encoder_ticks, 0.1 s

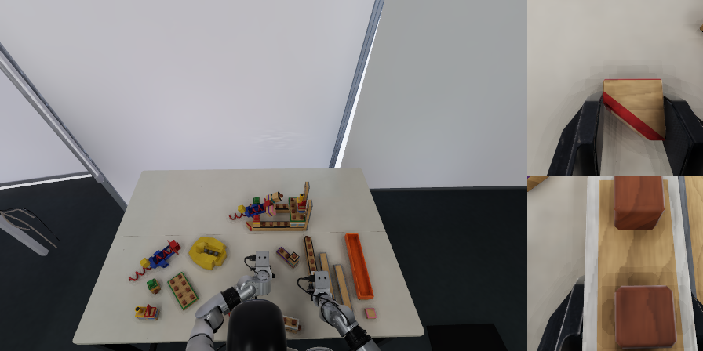R joints -1 -59 7 -26 79 38 -34, 277 -217 20, 71 1 -70, 1 -100 0, 31. L joints -59 13 -54 17 -87 25 67, 362 -21 18, 69 -2 -72, -5 -100 -1, 31. Camera -64 -9 1015, 67 -3 -74, -4 -100 0
2034,1378,2130,1752,2942,2481,1661,31,1375,2193,1435,2242,1062,2338,2814,31

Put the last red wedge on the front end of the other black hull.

2034,1378,2130,1752,2942,2481,1661,19,1367,2200,1447,2221,1045,2353,2836,18
